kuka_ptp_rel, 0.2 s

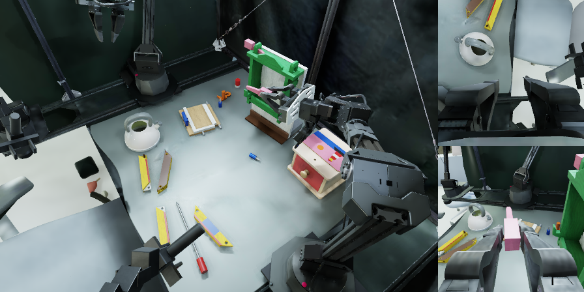R joints -48 -10 34 88 63 74, 137 -75 289, -32 92 -21, 95 30 -11, 16. L joints -40 -38 10 -3 89 -49, -153 306 364, -35 -34 -87, -92 -5 38, 29. Camera -311 -529 794, 35 55 -76, 84 -55 -1

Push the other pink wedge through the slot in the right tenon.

R: PTP_REL {A1 -5.35, A2 0.97, A3 -6.13, A4 -2.93, A5 3.40, A6 3.82}
R: GRIP(0.0)
L: PTP_REL {A1 0.09, A2 0.44, A3 -0.42, A4 0.06, A5 0.31, A6 -0.56}
L: GRIP(30.0)
